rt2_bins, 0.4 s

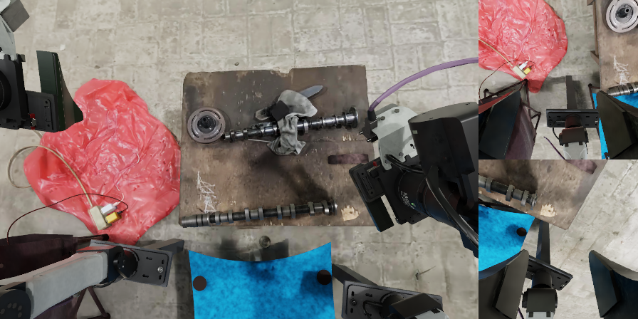R 224 -200 231, 30 12 -94, 57 -81 8, 70. L 273 355 318, 47 1 -88, -2 -100 -2, 87. Camera 156 8 705, 19 10 -98, 14 -99 -7

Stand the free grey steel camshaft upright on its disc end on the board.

0 118 158 110 119 135 165 51 128 128 128 128 128 128 0
